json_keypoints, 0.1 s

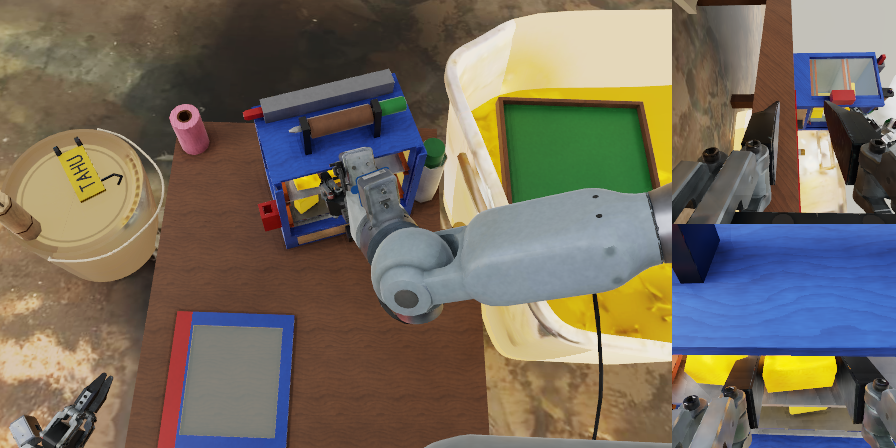R 538 93 164, 76 31 -57, 38 -92 0, 42. L 226 455 3, 89 -45 0, 0 0 100, 29. Camera 94 79 969, 40 1 -92, 4 -100 0
{"right": {"points": [447.5, 55.2, 233.1, 526.6, 121.4, 164.4, 550.2, 64.2, 164.3]}, "left": {"points": [118.9, 508.6, 2.9, 225.9, 454.5, 27.3, 226.0, 454.6, -21.5]}}

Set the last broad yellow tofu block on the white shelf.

{"right": {"points": [440.4, 52.4, 236.0, 518.4, 120.9, 167.2, 543.9, 59.4, 167.2]}, "left": {"points": [119.1, 508.7, 3.0, 226.2, 454.6, 27.9, 226.2, 454.7, -21.9]}}
